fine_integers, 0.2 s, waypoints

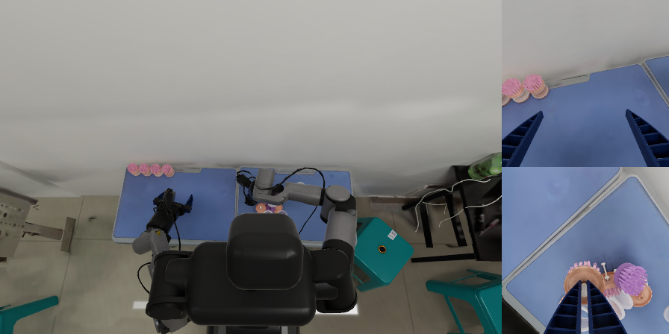R 344 -11 124, 14 16 -98, 75 -66 0, 6. L 342 323 183, 80 -19 -56, -24 -97 -1, 102. Camera 19 -4 1364, 36 0 -93, -1 -100 -1
34373,-1051,12435,-27725,-12477,-2987,581,34208,32340,18302,26677,-3301,14133,10220

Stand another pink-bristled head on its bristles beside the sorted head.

34337,-1299,12498,-27744,-12481,-2970,0,34208,32340,18302,26677,-3301,14133,10220
